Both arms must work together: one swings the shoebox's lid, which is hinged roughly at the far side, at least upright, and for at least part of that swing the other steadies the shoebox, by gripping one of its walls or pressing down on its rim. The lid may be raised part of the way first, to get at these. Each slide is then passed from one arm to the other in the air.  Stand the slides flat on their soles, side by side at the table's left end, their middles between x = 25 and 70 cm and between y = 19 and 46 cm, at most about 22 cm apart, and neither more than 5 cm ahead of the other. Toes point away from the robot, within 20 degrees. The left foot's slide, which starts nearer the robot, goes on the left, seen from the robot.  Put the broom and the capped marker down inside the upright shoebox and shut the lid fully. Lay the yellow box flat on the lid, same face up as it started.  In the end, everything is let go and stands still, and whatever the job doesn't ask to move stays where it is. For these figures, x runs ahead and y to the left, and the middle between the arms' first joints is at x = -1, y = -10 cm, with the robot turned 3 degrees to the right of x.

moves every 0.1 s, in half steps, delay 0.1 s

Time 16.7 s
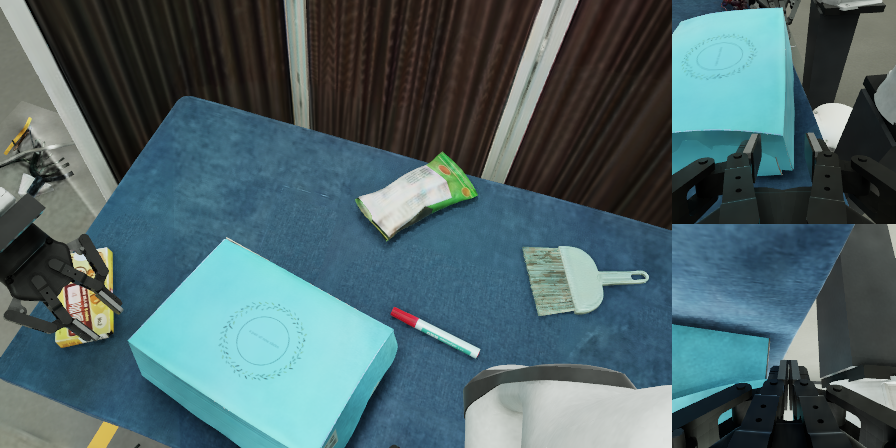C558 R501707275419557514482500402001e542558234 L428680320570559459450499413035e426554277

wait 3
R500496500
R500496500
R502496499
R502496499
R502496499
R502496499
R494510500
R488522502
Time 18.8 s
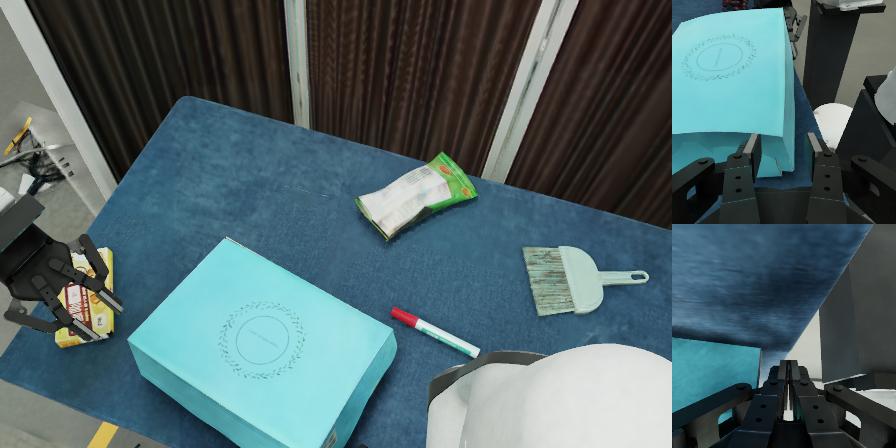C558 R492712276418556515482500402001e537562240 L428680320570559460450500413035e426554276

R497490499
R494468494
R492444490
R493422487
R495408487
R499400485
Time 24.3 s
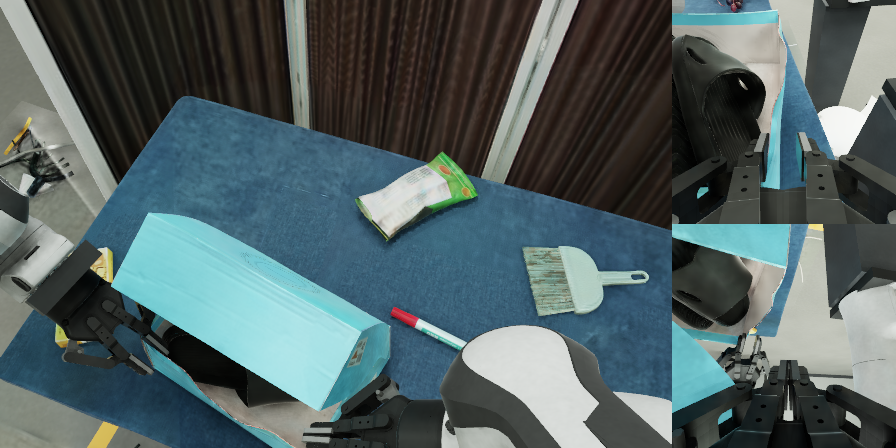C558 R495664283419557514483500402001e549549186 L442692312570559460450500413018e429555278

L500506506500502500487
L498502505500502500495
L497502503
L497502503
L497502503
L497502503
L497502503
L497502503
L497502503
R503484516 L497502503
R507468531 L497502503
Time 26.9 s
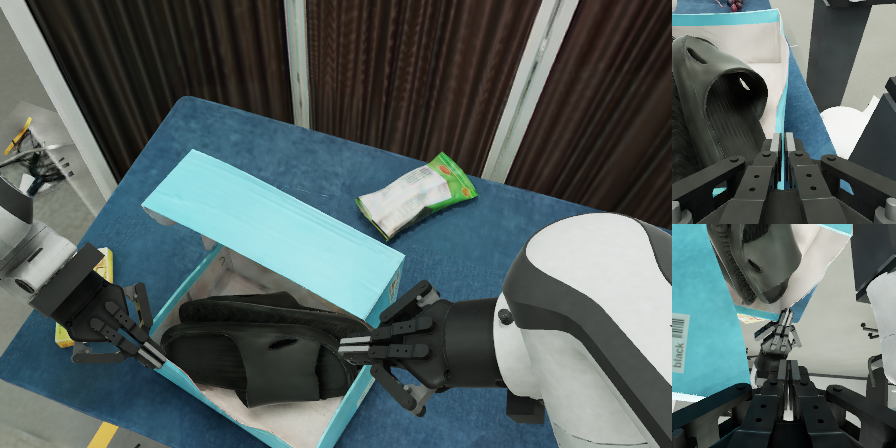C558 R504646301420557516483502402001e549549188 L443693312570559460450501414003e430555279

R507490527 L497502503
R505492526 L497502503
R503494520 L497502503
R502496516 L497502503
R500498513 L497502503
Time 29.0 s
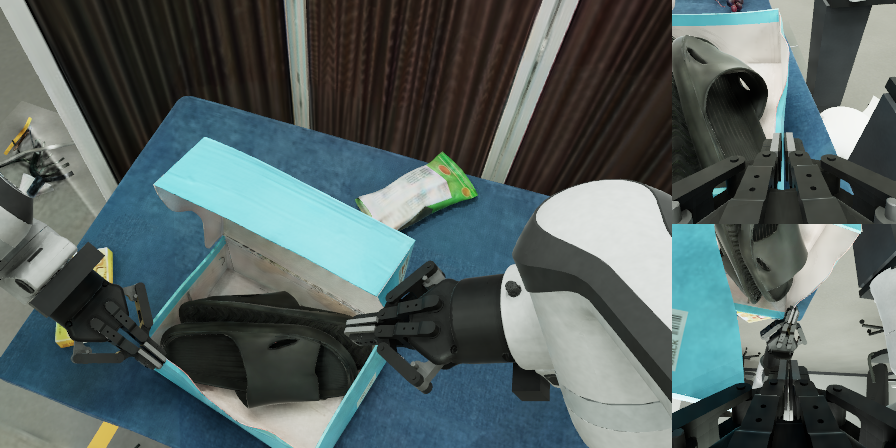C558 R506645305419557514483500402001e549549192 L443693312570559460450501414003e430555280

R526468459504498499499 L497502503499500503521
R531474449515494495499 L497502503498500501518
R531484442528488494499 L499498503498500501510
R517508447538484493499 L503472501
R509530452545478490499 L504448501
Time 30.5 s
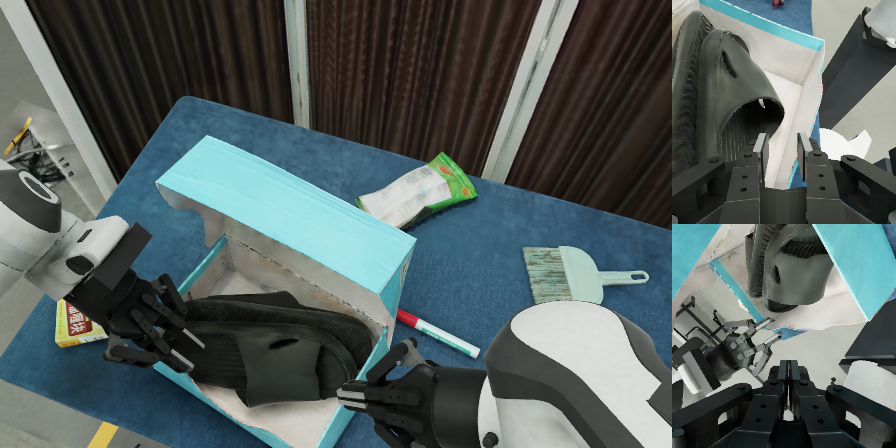C558 R503662293422557527520564426001e550549188 L456688311568564465482469407024e427550264

R480582503550478478499 L544508474478454521500
R482578502548480479499 L541508477480454520500
R490564501536486481499 L531500480486466514500
R492558501532488482499 L529496481487468511500
R492552501532488482499 L526496482487468511500
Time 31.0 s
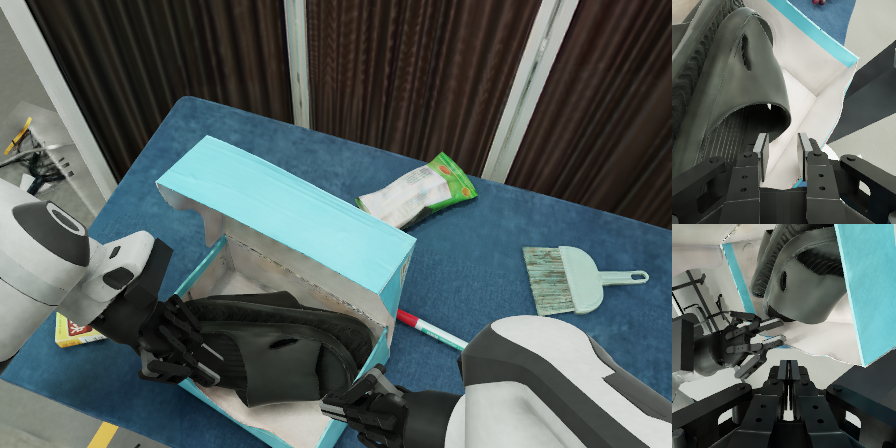C558 R499672293423554533533579448001e548549197 L462692309567569472507456410024e427550260

R492548501532488482499 L526496484488468513500
R495542498522492486499 L522494484491476510500
R497538497519492487499 L520492484492480507500
R495536498519492487499 L519492487494480506500
R493536498521492486499 L517492488494478506500
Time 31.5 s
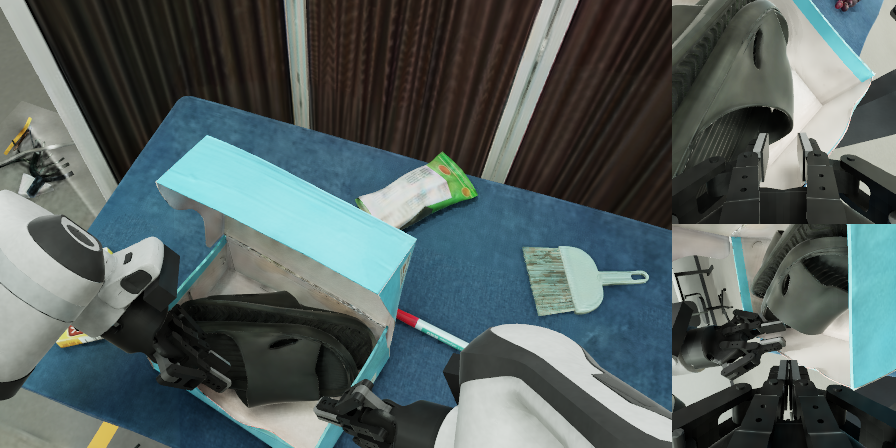C558 R498675293424553537540583462001e546549202 L464694308566571475521451415024e427549258

R492536496519492489499 L517492488494480506500
R492534496518494490499 L516492486493482505500
R492534496516494490499 L516492486495484504500
R494528496512496492499 L512490487497488503500
R494524496509496495499 L511488488499490503500
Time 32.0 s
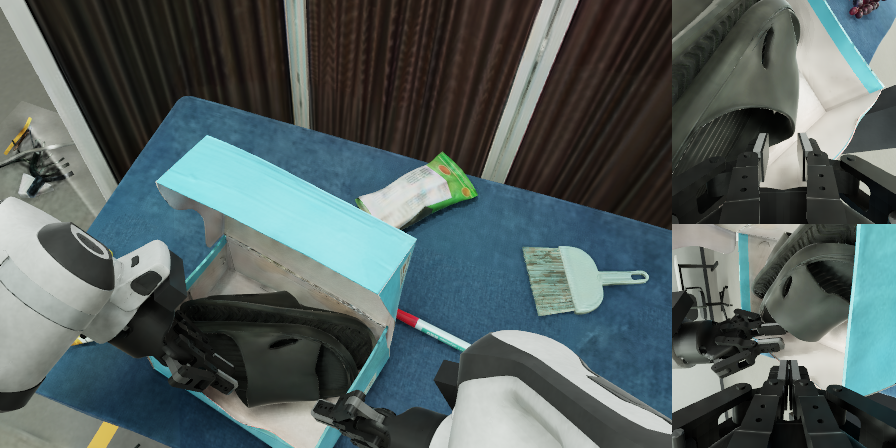C558 R497679293425552539545585473001e545549205 L466695307565573478531448420024e427549257

R497520497505498496499 L509486490500492500500
R497518499 L509486490502494499500
R497516499 L509486490502494499500
R497516499 L507486491
R497514499 L507486495
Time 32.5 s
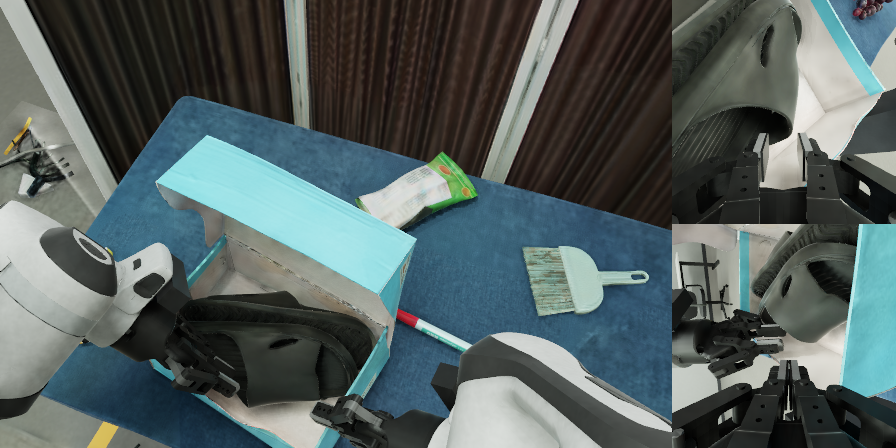C558 R496679293425552540546585475001e545549206 L466695306564573478533448421024e427549256

R497512499 L504490501
R500506500 L503494501
hold
hold
L496504501
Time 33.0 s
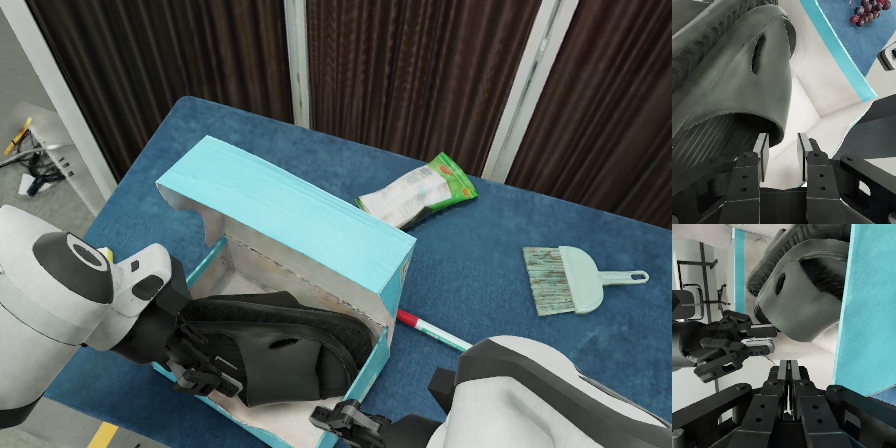C558 R496681293425553540547585475001e544549207 L467693306565573481534449421024e425549252

L496504501
L496504501
L496504501
L496504501
L496504501
L496504501
R500516500 L510518499505502502500
R500532500 L525530498510504503500
R500544500 L533534497510504503500
R498550501 L533536491507506502500
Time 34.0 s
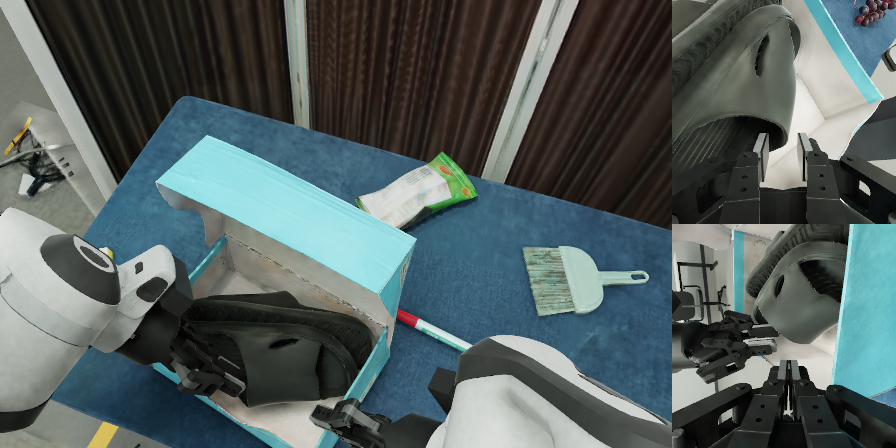C558 R496682293425553540547585475001e544550209 L469695306565574482535451420024e426549253

R495544504 L526532491504506501500
R496536506 L524530496504504501500
R496530508 L524526502
R498526507 L525526506
R498518507 L519520506
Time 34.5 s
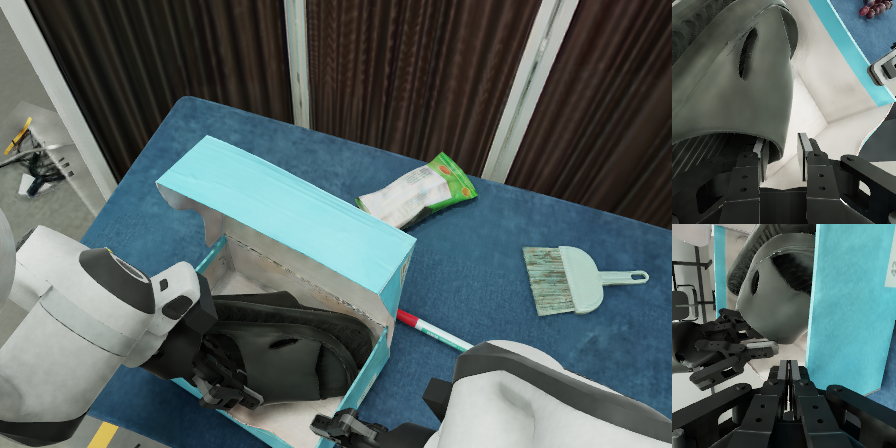C558 R496689292426554540548584474001e542551216 L474700304564575482534452419024e431549259

R502514506 L512514509
R503512503 L505508509
R503512503 L503504509
R503512503 L503502509
R503512503 L505500509
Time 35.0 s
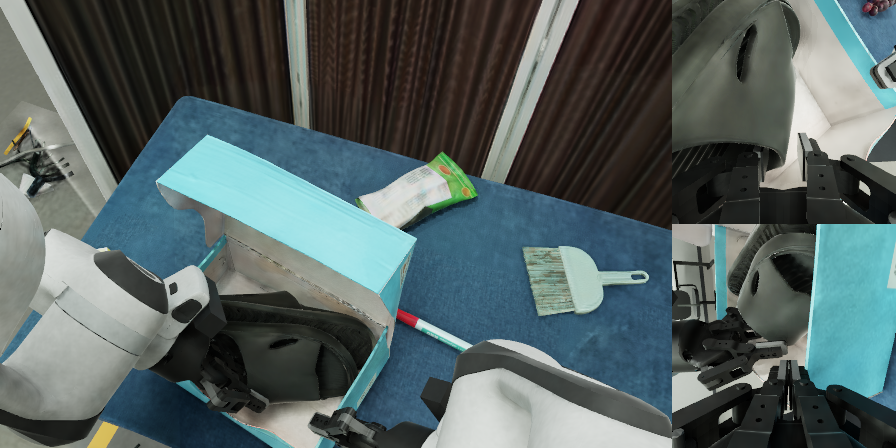C558 R495690293425553540547585475001e542551218 L475702304563575482534452419024e433550262

R505512502 L505500507504500499476
R504512501 L504502505502500499476
R504512501 L503502501502500499480
R504512501 L497502503500500500488
R504512501 L493502505500498500491
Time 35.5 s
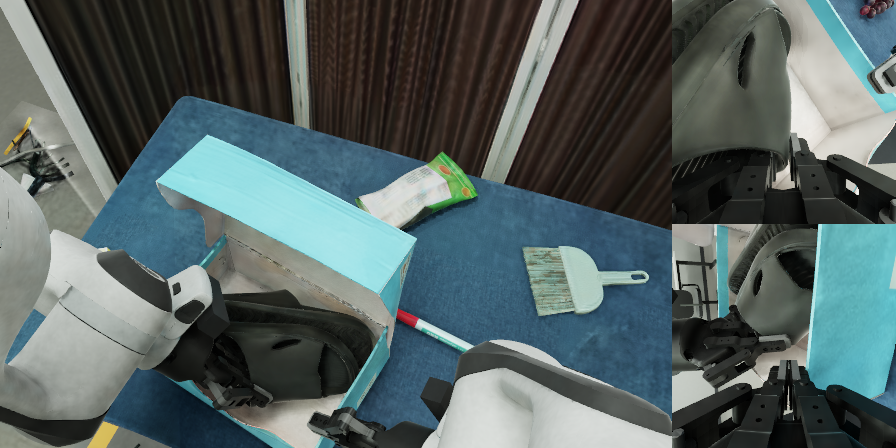C558 R495690293425553540546585476001e542552218 L477701304564575482532453417009e434550262

R504512501 L491502505500498500491
R504512501 L491502505500498500491
R504512501 L493502505
R504512501 L493502505
R504512501 L493502505
R504512501 L493502505
R504512501 L497488503501500504491
R504512501 L501472502503502508491
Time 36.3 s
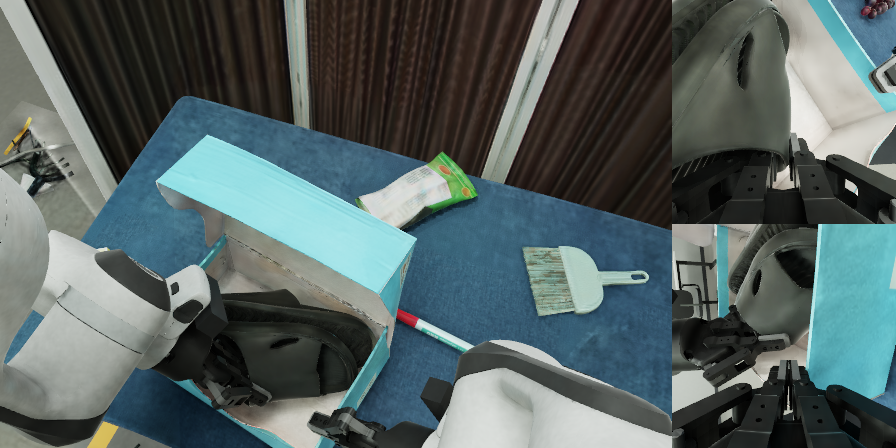C558 R495690293425552540546585476001e542552218 L476701305564575483532454417009e433550261

R504512501 L504456501504502511491
R504512501 L508440499507504513491
R506512500 L514420497508504512491
R508514497 L516404492510504509491
R508512497 L509388490510502505491
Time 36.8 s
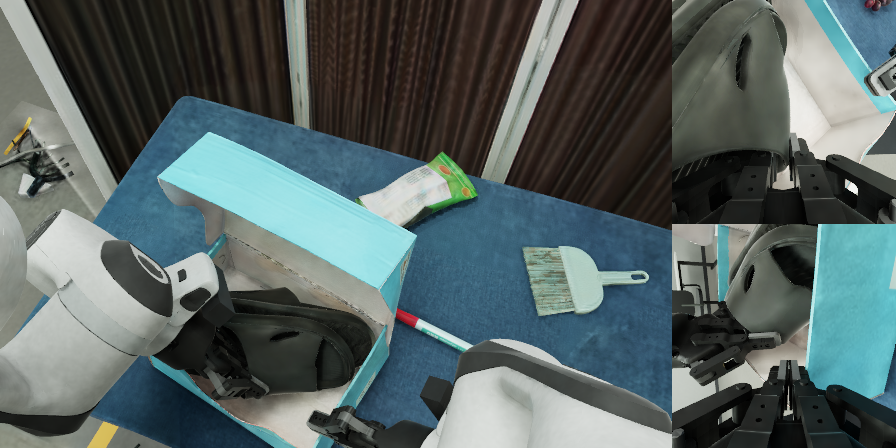C558 R495690293425552540546585476001e542552219 L476697306558580481533456416008e430549255

R508512497 L499380485509500501492
R508512497 L496398476508500497492
R508512497 L492406471
R508512497 L489418468
R508512497 L487428469
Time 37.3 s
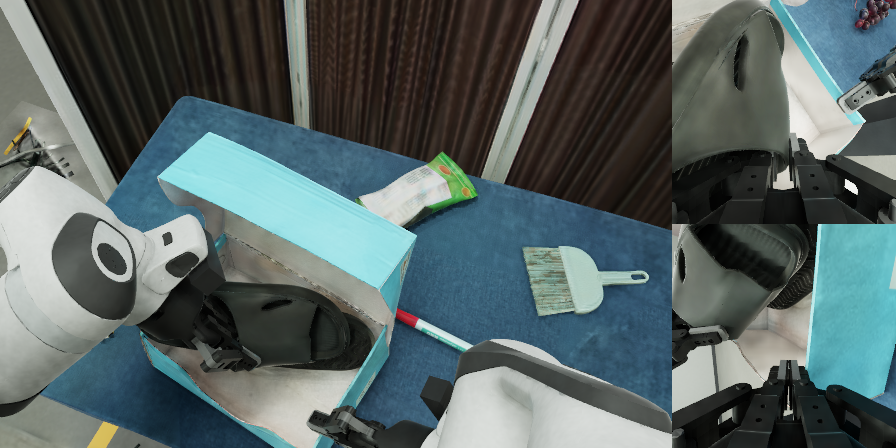C558 R495690293425552540546585476001e542552219 L473680310557581486535461415008e421551233

R508512497 L489436470
R508512497 L494448470
R508512497 L496454472
R508512497 L498462471
R508512497 L501464472499504503492
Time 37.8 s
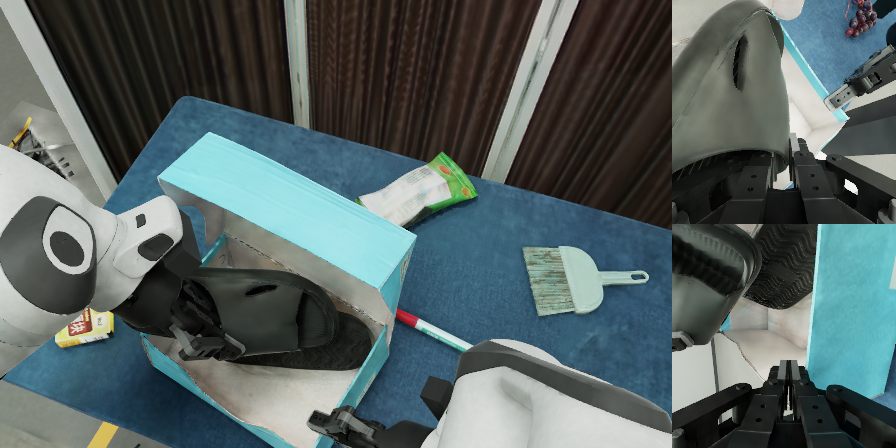C558 R495690293425552540546585476001e542552219 L470673310558580487535461415008e419553223

R508512497 L501466474499504503492e504522439
R508512497 L500464475499506503492e506522440
R508512497 L500464477497506503492
R508512497 L501468478499506503492
R508512497 L503474478499506504492
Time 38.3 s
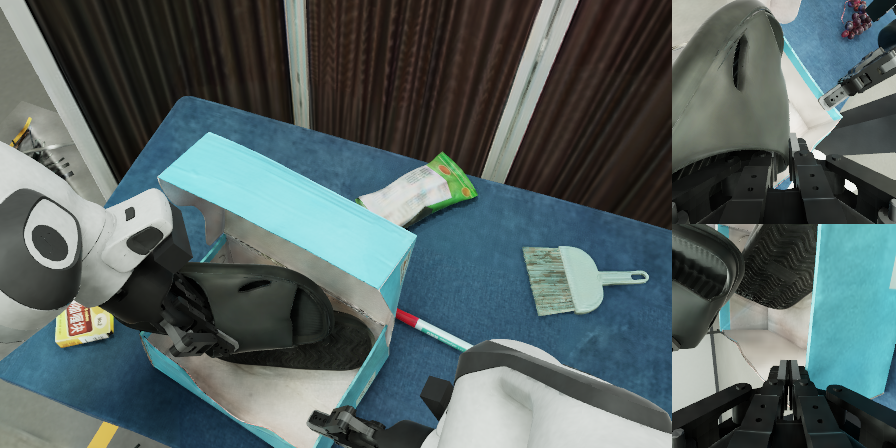C558 R495690293425552540546585476001e542552219 L469670310558580487535461415008e420554219

R508512497 L506480475498506505492
R508512497 L508482474498504505492
R508512497 L508484474497504503492
R508512497 L506484475497504503492
R508512497 L505484479
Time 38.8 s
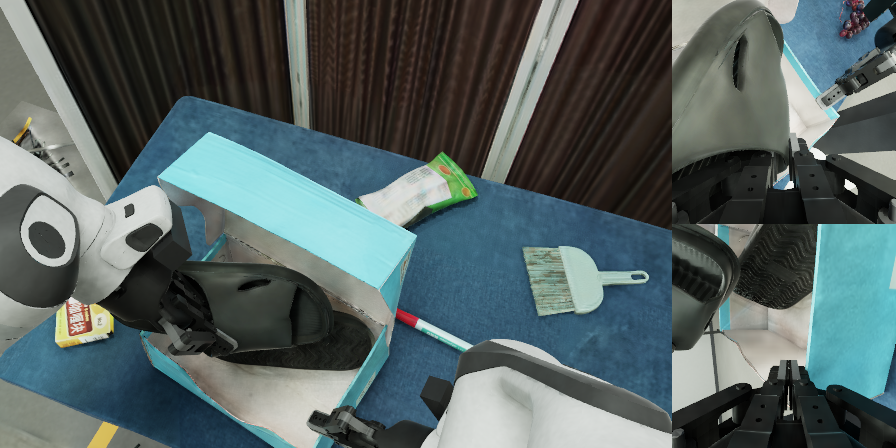C558 R495690293425552540546585476001e542552219 L469669309557581485534460415008e420555218

R508512497 L504486486
R508512497 L501492491
R508512497 L500498494
R508512497 L499504496
R508512497 L499506498
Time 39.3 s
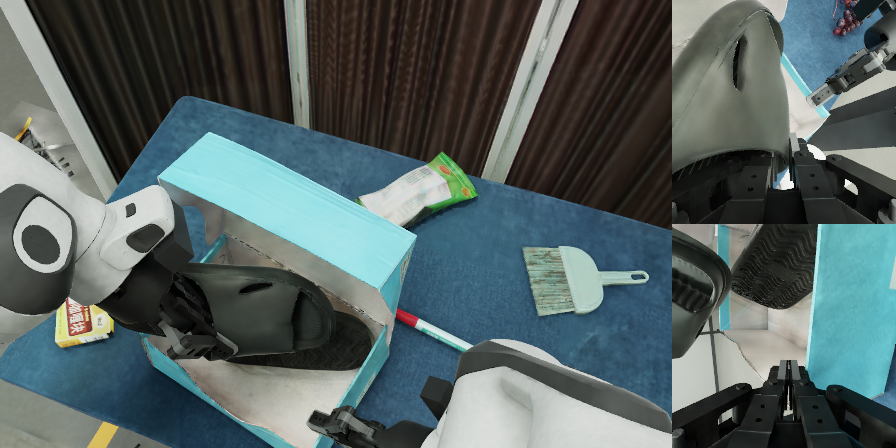C558 R495690293425552540546585476001e542552219 L470666307557581485534460415008e420557213

R508512497 L498506501
R508512497 L499504503
R508512497 L499502504
R508512497 L499502504
R508512497 L499502504
R508512497 L499502504
R508512497 L499502504
R508488497 L480476497490498497492
R508464497 L462450488480496497492
R508454497 L448426480470494494492
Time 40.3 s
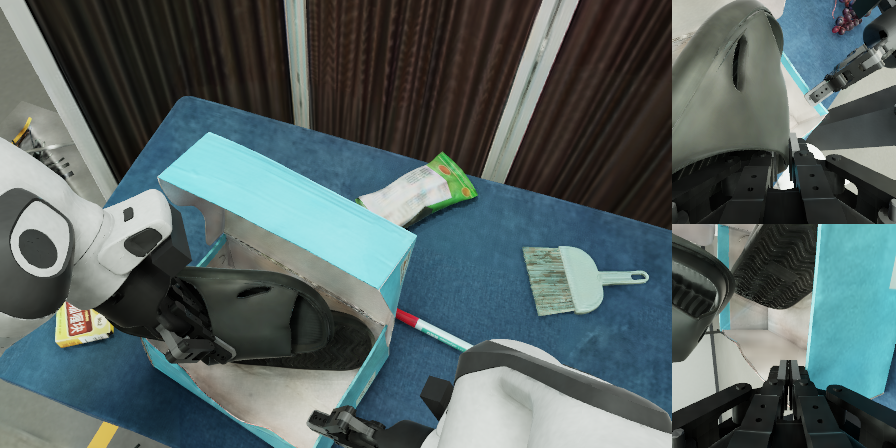C558 R495690293425552540546585476001e542551218 L468666306557580482534457416008e420557212

R508444497 L444410480468490492492
R505436496 L444404480468490492492
R504446492 L462426484477492495492
R502456489 L466426482476492493492
R503468484 L469422477472490493492
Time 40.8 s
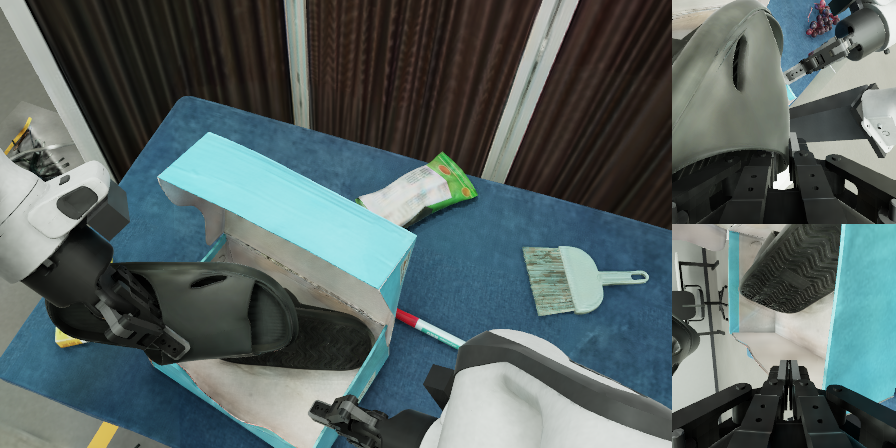C558 R496684295425552541546585476001e543550214 L458652303562574472536442427008e423558210

R502476482 L465414474469490492492
R502480482 L463404479466486489492
R502480482 L465396485464484487492
R502478487 L471410489469484490492
R502478493 L480410503467482486492
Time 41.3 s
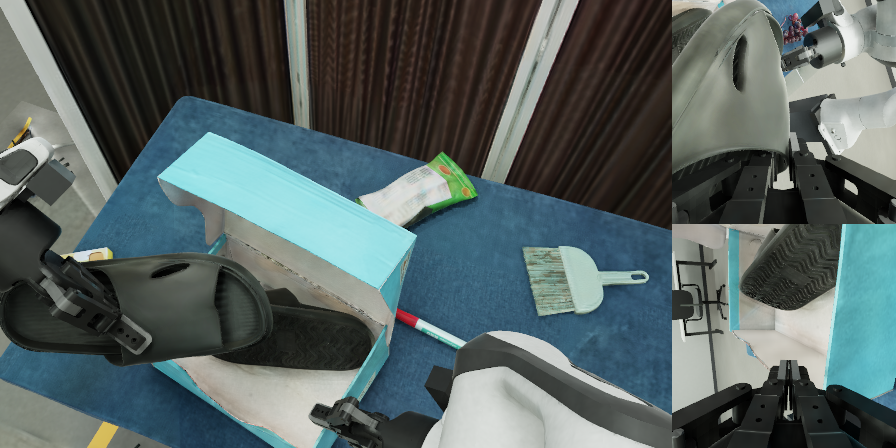C558 R496684294425553540547585475001e543550211 L453639299568564466537429441008e423558210

R501482497 L488406513464478483492
R493462511503502503499 L501404532460472478492
R484442521504504505499 L509404550460468476492
R477424531505506507540 L516420562462470477492
R472412535506508506540 L519432565467472478492
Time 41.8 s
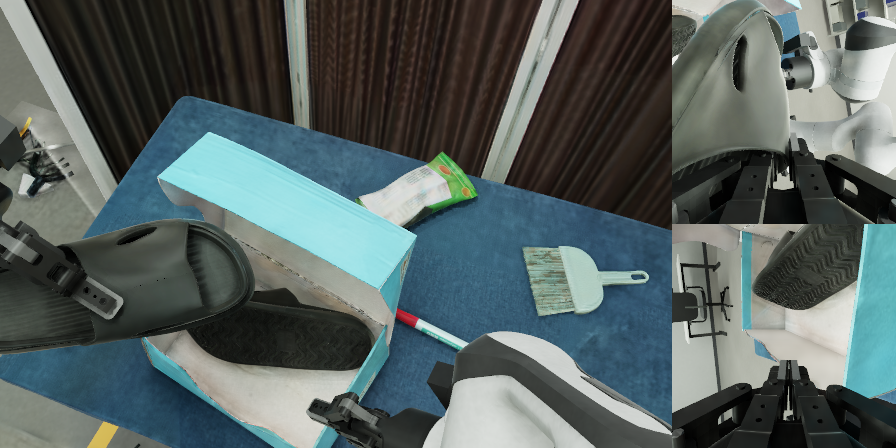C558 R495677294425552541545586475003e545549204 L451624302580551467538416463008e423556213

R471410538506508506540 L521442565470476481492
R469410539507508508540 L522448569472476482492
R467410539508508510536 L524450572472476482492
R467414539508510510527 L524454574475476483492
R463416541508510512517 L527458582473474484492
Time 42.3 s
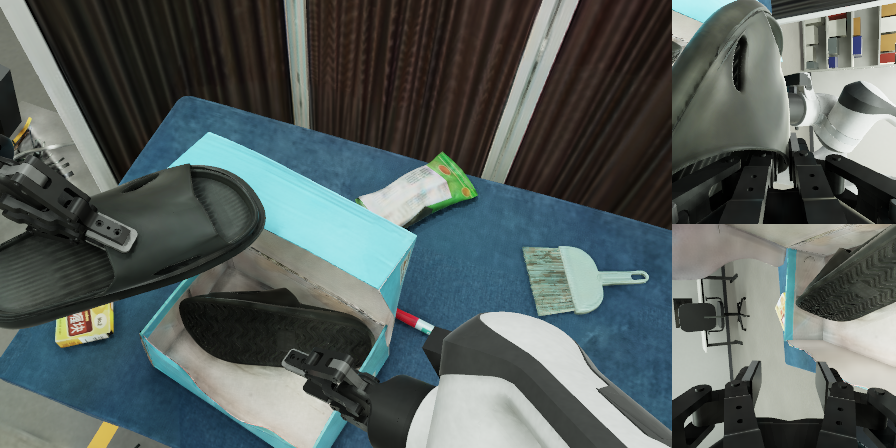C558 R491658301425545548540589478052e547549191 L455615314590537476534407485008e423553221

R460416542509512514508 L530464589474472486492
R460418542509512514500 L531468593476472487492
R458418544510512516500 L533472599475474490492
R455418546510514518500 L537474604475474490492
R455420546510514518500 L537476604476474492492
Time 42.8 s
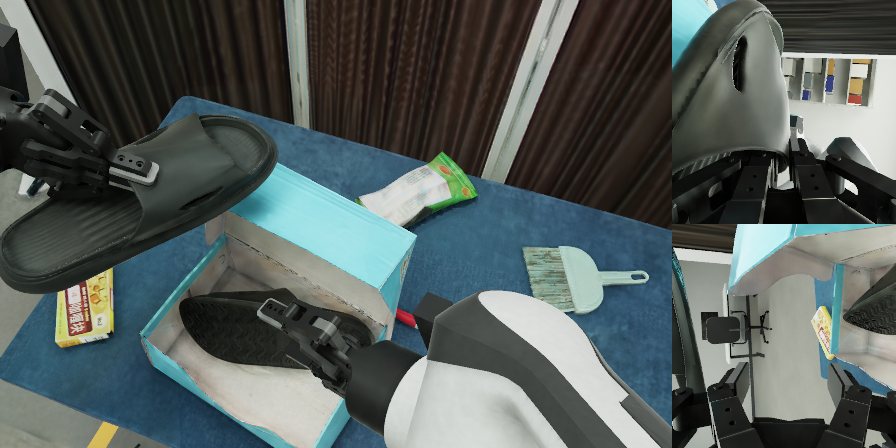C558 R485642306425535556530594481060e548550184 L459610328595527487528404504008e424551228

R452424549511514519500 L537478606476474492492
R450424552513512519500 L537480604476474492492
R452428555514512516500 L535480600478476491492
R454436557514512514500 L532482584480480492492
R459448553513510512500 L526484567485486495492
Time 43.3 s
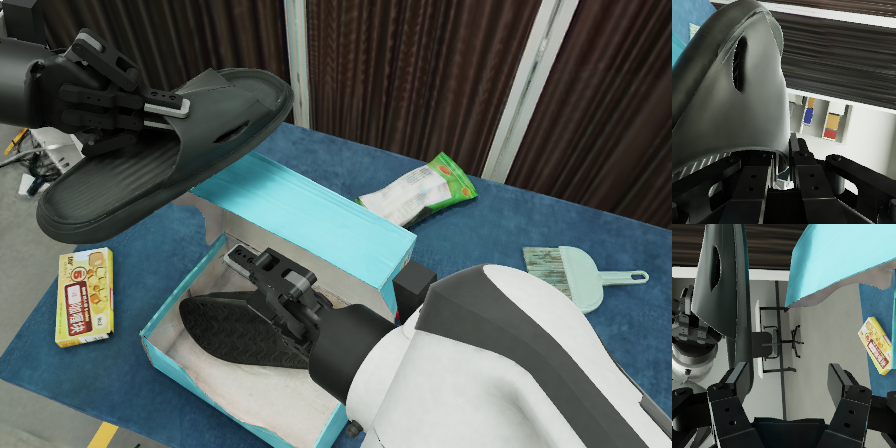C558 R478628312426523563517597485060e548550182 L464607342597522498522404519008e424550235

R463462551512508509500 L521486552488490496492
R469474549508508506500 L517486543492492496492
R472484548508506504500 L516488539492492496492
R479494542505506502500 L515488531494494496492
R481498541505504502500 L513490525497496497492
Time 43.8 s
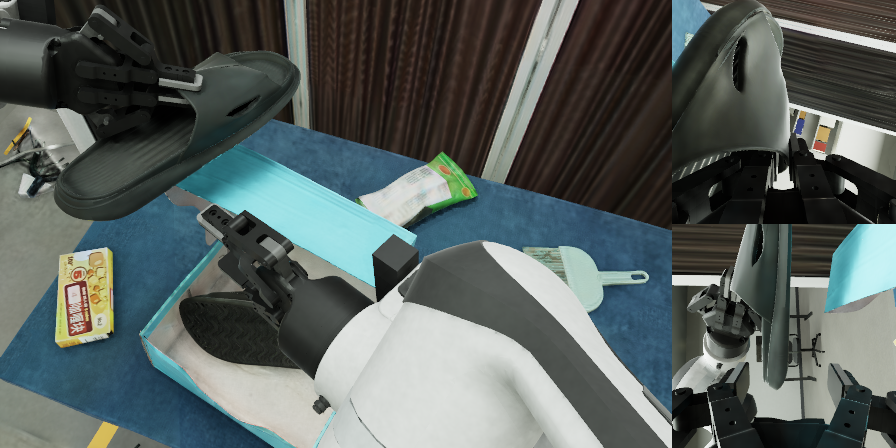C558 R474619316427514567510599490060e547550182 L466606348598521502520405525008e425549238

R482500540504504501500 L512490521
R482498540504504501500 L512490521
R481496541505504502500 L512490521
R481496541505506502500 L514492521
R482500540504506501500 L512494517
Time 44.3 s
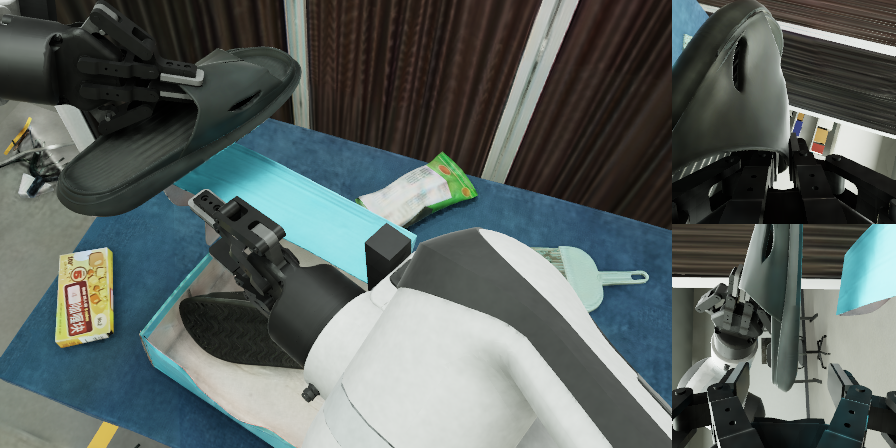C558 R472616318427512568508599491060e546550183 L466606350598520503519405526008e425549239

R486504537504504501500 L508496512
R489508534 L502498506
R491510533
R492512532
R492512532
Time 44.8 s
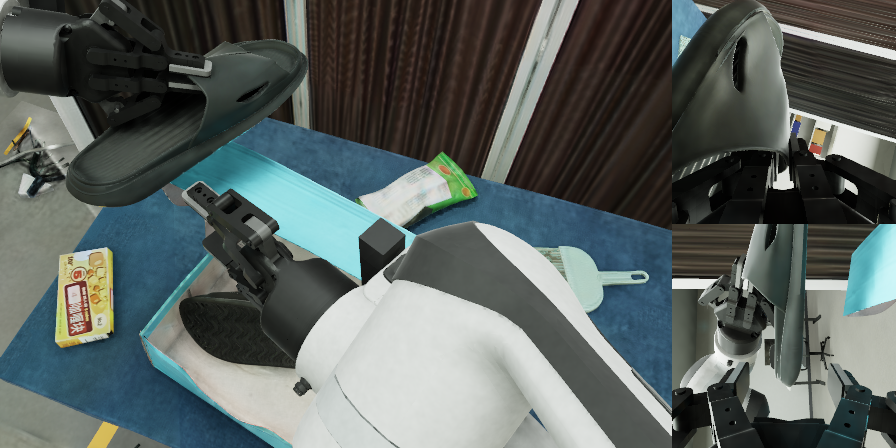C558 R471615319428511568507599492060e546549185 L468605352598520503518405527008e425549240

R493512528
R495512521
R496508514
R499502504
R500498500
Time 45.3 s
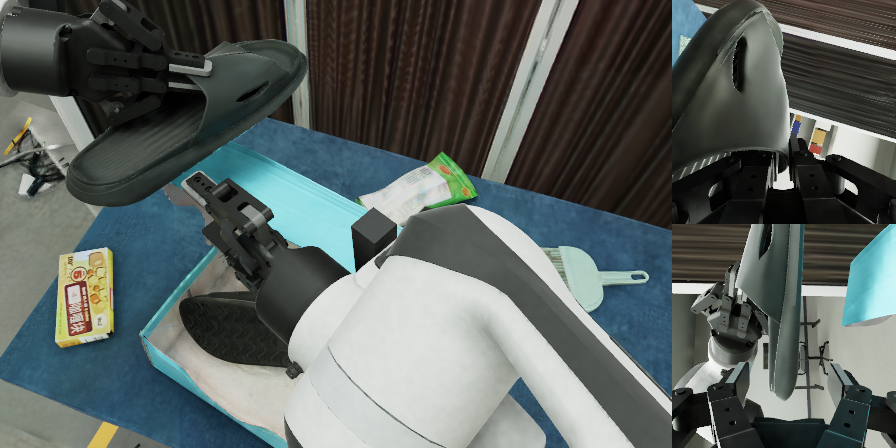C558 R470617323429511569508599492060e545549189 L468605352598520503518405527008e425549240

R501494496
R502494493
R502496493
R502496493
R504496492
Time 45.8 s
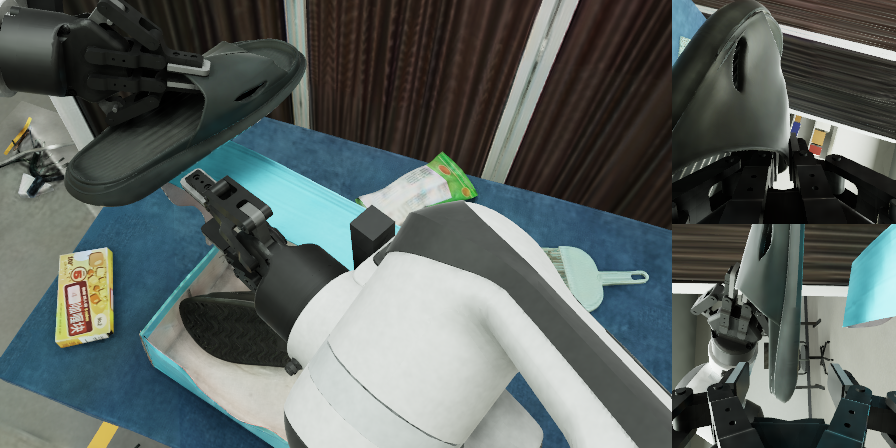C558 R469616323429511569508599493060e544549190 L467605352598520504518405527008e425549240

R504498492
R504498494
R504500494
R502500495
R502502495
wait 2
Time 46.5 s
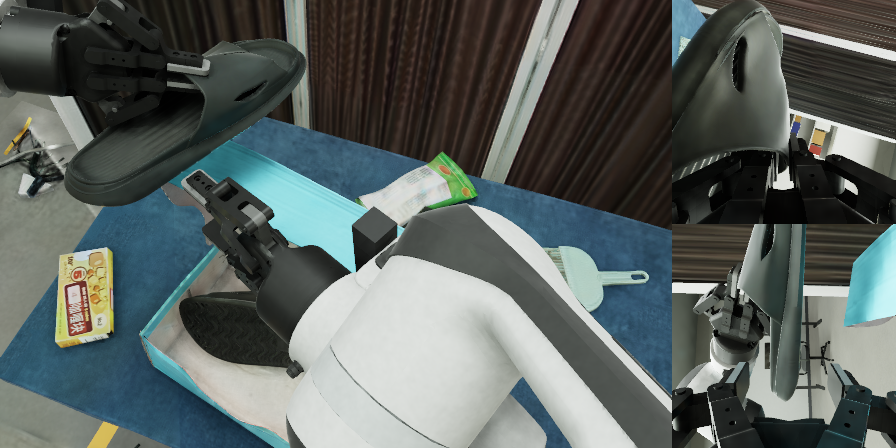C558 R470616323429510569508599493060e545549189 L467605352598520504518405527008e425549240

hold
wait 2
R483500517
R469500532499500504500
R457502545
R451508553
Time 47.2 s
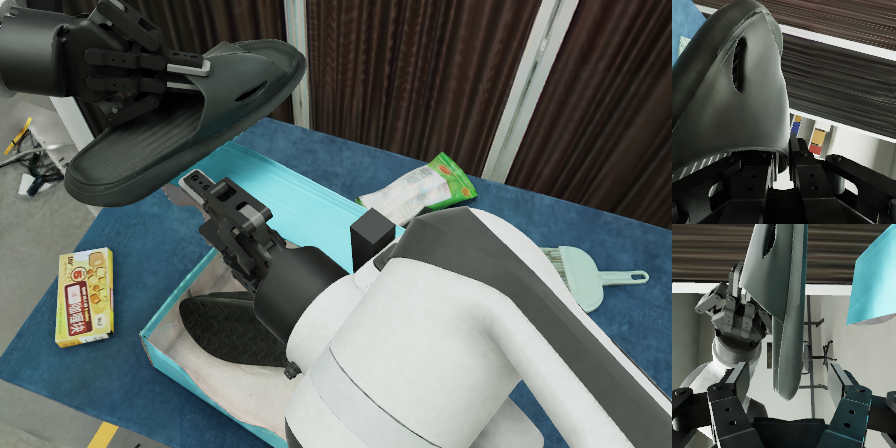C558 R468615323428508569505600494060e544549190 L467605352598520504518405527008e425549240

R452514557
R462514549
R467514546
R472512540
R473510537
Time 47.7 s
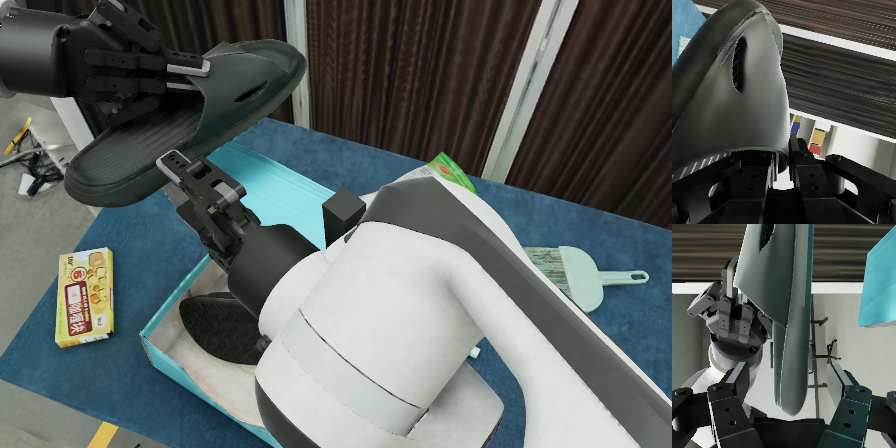C558 R463616328428508569504600493060e542549196 L467605351598520504518405527008e425549240

R475510532
R477510531
R477512531
R475512532
R479512531
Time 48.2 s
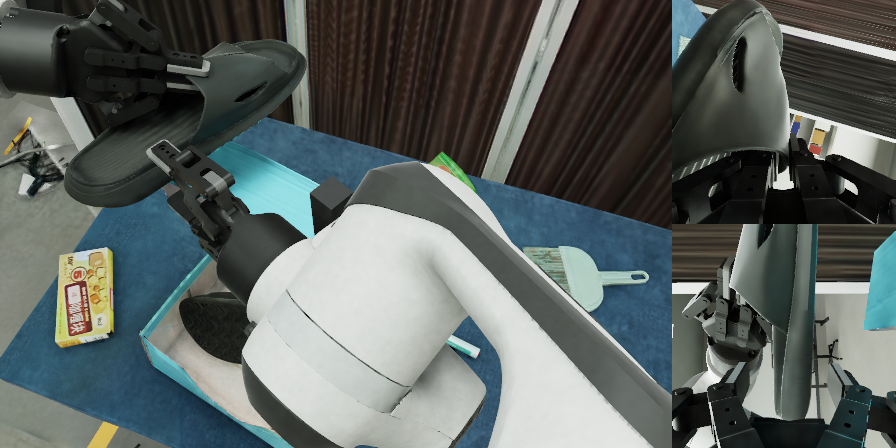C558 R460616331428507569504600494060e541549200 L467605351598520504518405527008e425549240

R482512526
R487512524
R488512519
R490510519
R489510517499502496460
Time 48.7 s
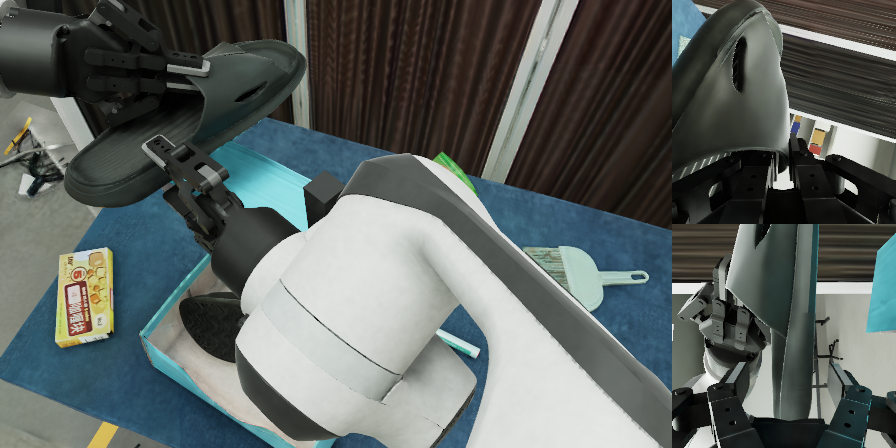C558 R459616332428507569504600494060e540549202 L467605351598520504518405527008e425549240

R491510516499502496460
R494510513499502498460
R498506507499502498460
R501502502499502498464
R502500499500502500472
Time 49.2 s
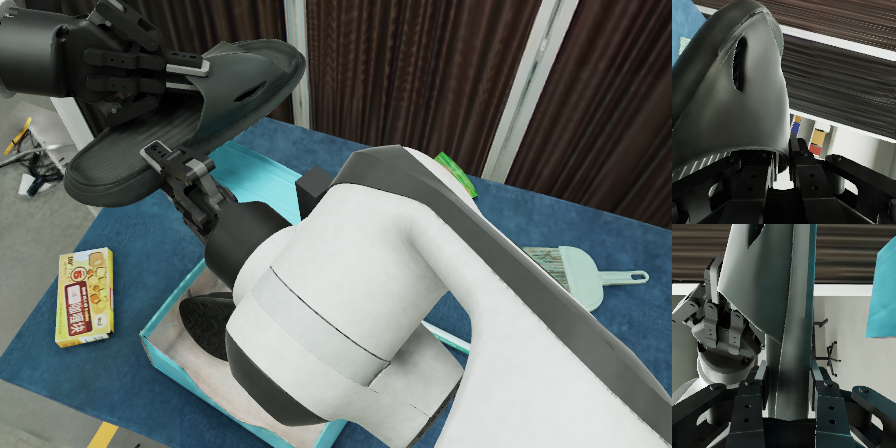C558 R458617334428508569505600494026e539549205 L467605352598520504518405527008e425549240

R502500499500500500475
R502500499500500500475
R502500499500500500475
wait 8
L502500499500500500518
L502500499500500500518
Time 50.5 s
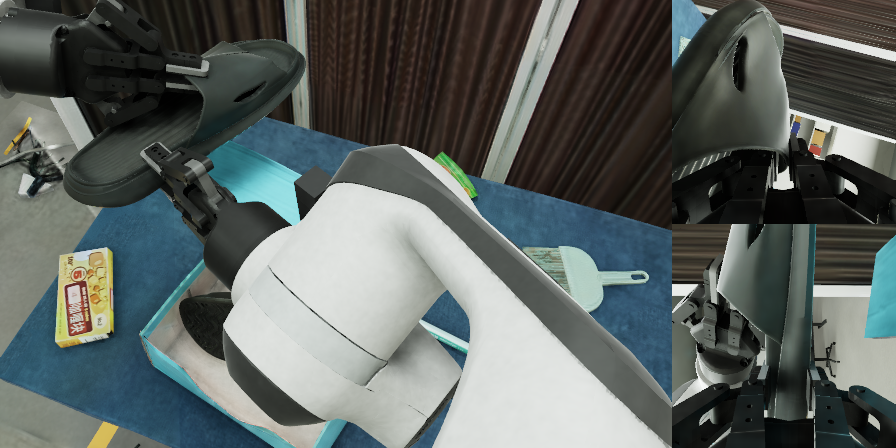C558 R458617334429508570505600493024e539549205 L467605352598520504518405527008e425549240

L502500499500500500517
R499496498 L499502504498498501509
R497494497 L496504506
R496494495 L496504506
R496494495 L496504506
R496494495 L496504506
R496494495 L496504506
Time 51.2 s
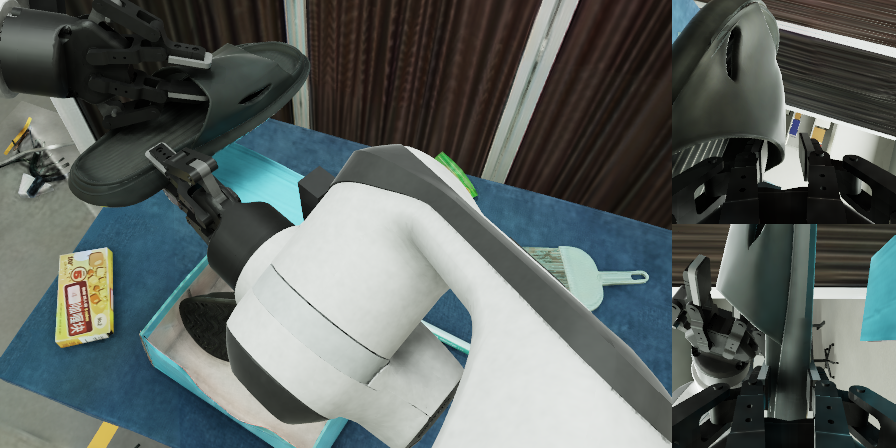C558 R458618335429509570506600493024e539549205 L468605351598519502518405527026e425549240

R496494495 L496504506
R496494495 L496504506
R496494495 L474500505
R497494497 L458496502
R499496498 L449492501
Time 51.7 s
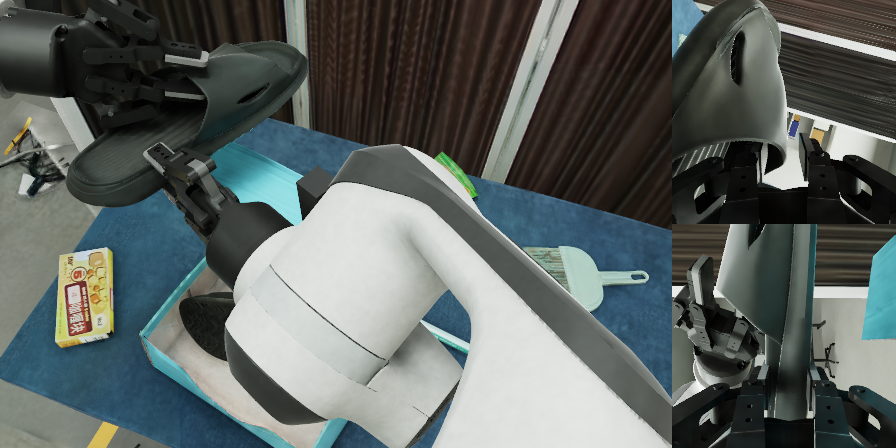C558 R458618335429509570506600493024e539549205 L466605351598519504518406528026e425549239

L453486493509500507500
L461482486515500514500
L475480483517502511500
L491480480523500517500
L502486480526498520500
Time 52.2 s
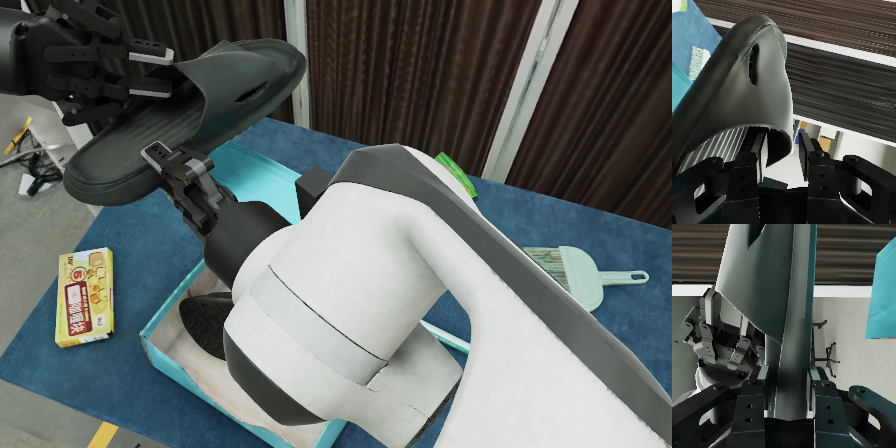C558 R458617334429508570505600494024e539549205 L458603351597524508522405524026e424550235

L510492480529496522500
L515494476530496523500
L515498471530496523500
L512500474526496518500
L508502476522498515500
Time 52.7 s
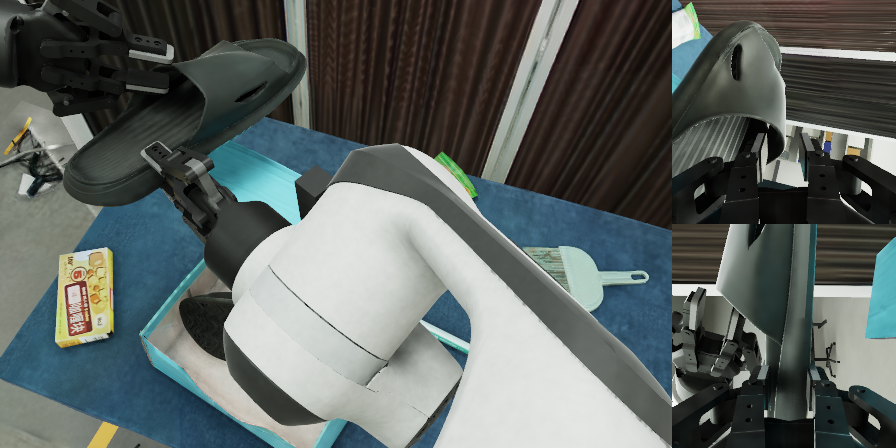C558 R458617334429508570506600494024e539549205 L460601349593534514532406513026e425551227

L505504479517498513500
L503508484514500510500
L502508489511500507500
L502508493508500506500
L502508495506502506500
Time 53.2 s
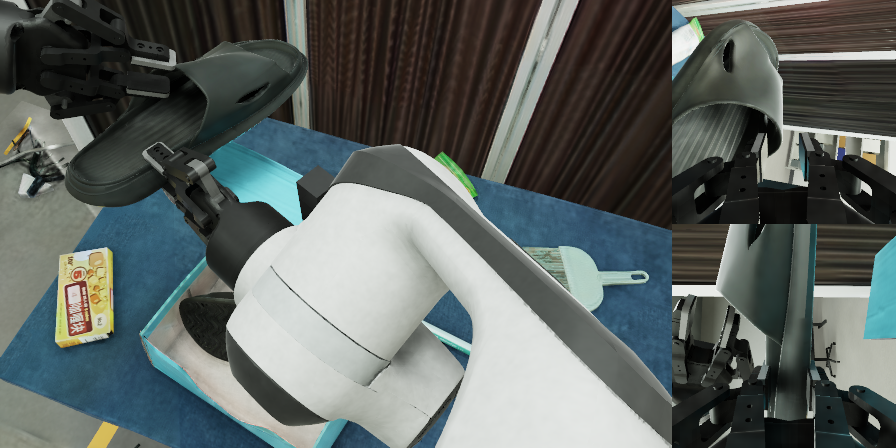C558 R458617334429508570505600493024e539549205 L461601347591537518536407507026e426553220

L502508495506502504500
L502506495506502504500
L501504496
hold
hold
